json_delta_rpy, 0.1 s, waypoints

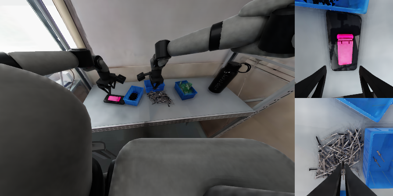R 488 13 88, 0 1 -100, 99 17 1, 6. L 463 290 90, 1 0 -100, -99 16 0, 54. Base. Camera 65 61 430, 69 0 -72, 0 -100 0

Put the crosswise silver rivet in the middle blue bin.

{"right": {"position": {"x": 38.1, "y": 3.6, "z": 9.2}, "rotation": {"roll": -1.3, "pitch": -0.7, "yaw": 15.6}, "grip": 0.01}, "left": {"position": {"x": 0.4, "y": 0.1, "z": -0.3}, "rotation": {"roll": 0.3, "pitch": -0.7, "yaw": 0.5}, "grip": 0.61}, "base": {"forward": -0.2, "left": 0.0, "turn_left": 0.0}}
